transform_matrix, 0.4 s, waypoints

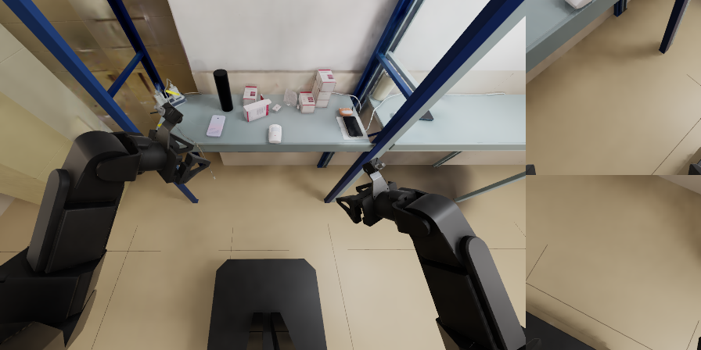R 402 -213 210, 56 30 -77, 47 -88 0, 69. L 470 183 300, 52 -52 -67, -71 -71 0, 69. Base. Camera 220 26 627, 51 -1 -86, -1 -100 0
right matrix: 0.682 0.467 0.563 0.402 0.361 -0.884 0.297 -0.213 0.637 0.001 -0.771 0.210; gripper: 0.069
left matrix: 0.474 -0.707 0.524 0.470 -0.477 -0.707 -0.522 0.183 0.740 -0.003 -0.673 0.300; gripper: 0.069
base: 0.000 0.000 0.000

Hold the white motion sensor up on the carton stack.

right matrix: 0.682 0.466 0.564 0.402 0.360 -0.885 0.296 -0.213 0.637 0.001 -0.771 0.211; gripper: 0.070
left matrix: 0.475 -0.707 0.524 0.470 -0.477 -0.707 -0.521 0.183 0.739 -0.002 -0.674 0.300; gripper: 0.070
base: 0.020 0.003 0.000
